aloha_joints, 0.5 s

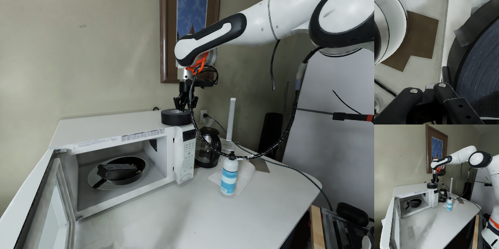R joints -5 26 -3 -80 0 106 4, 686 -99 331, -1 0 -100, 22 98 0, 43. Camera 255 459 499, 58 -76 -29, -79 -61 4
[-0.089, 0.445, -0.055, -1.393, 0.000, 1.851, 0.070, 0.49]

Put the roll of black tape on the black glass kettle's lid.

[-0.102, 0.439, -0.055, -1.332, -0.003, 1.791, 0.064, 0.03]
